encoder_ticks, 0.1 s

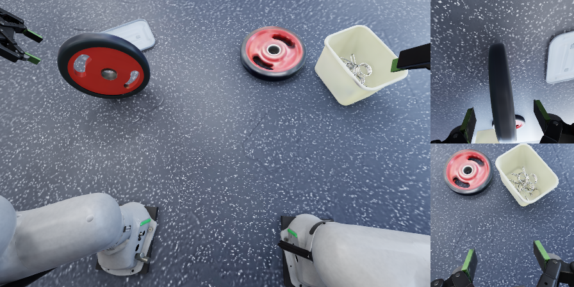R joints -4 -64 -8 -160 -4 127 -6, 350 -371 414, 51 -1 -86, -1 -100 1, 87. L joints 21 9 18 -109 -26 106 -59, 493 574 283, 13 -39 -91, 94 33 -1, 88. Camera 70 -12 717, 33 5 -94, 7 -100 -3
2005,1320,1955,227,2005,3493,1976,87,2289,2146,2251,806,1750,3260,1375,88

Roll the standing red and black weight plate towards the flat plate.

2005,1320,1955,227,2005,3493,1976,87,2275,2150,2239,750,1737,3325,1387,88
